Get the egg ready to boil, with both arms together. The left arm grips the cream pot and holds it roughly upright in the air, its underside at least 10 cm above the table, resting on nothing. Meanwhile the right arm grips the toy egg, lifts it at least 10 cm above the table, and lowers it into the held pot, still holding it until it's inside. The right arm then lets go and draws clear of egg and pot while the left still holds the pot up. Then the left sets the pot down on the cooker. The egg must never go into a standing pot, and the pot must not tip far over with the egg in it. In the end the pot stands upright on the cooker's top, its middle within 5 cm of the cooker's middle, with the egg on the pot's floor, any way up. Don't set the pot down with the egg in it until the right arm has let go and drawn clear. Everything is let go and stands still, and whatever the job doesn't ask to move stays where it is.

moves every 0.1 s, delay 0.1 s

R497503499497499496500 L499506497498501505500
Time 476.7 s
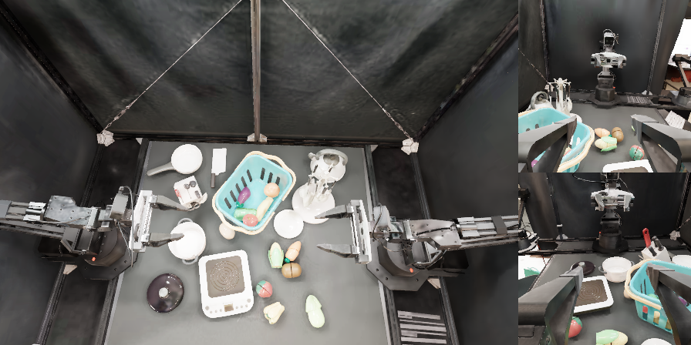C563 R534683298400503500500501600071 L455683302600507500499506600071

R494506498495499492500 L498512494496502510500
R489508497492499487500 L497516491495502516500
R486506497491500485500 L497515488494503519500
R485507496490501483500 L497514488495502520500
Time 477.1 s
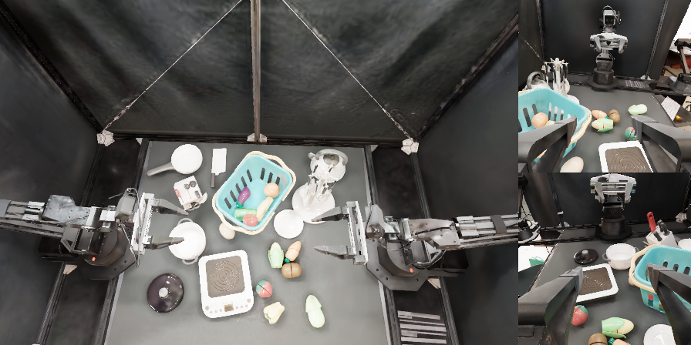C563 R533687297401515499500507600071 L454690301597523498500511599071

R485506495490502483500 L496515488496502520500
R485506495490503483500 L497515489499501521500
R485506495492504483500 L498515489499501522500
R485506495495506483500 L498514490501501522500
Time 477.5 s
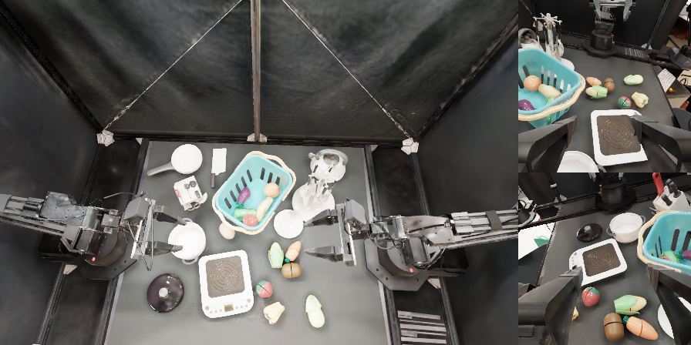C563 R528692295407537498506521598071 L452698297587548495497517598071

R485505495497507484500 L498513491501500522500
R484505496499509484500 L498513491502499521500
R484504498499511485500 L498512491503499521500
R484504497500512486500 L498511491504498521500
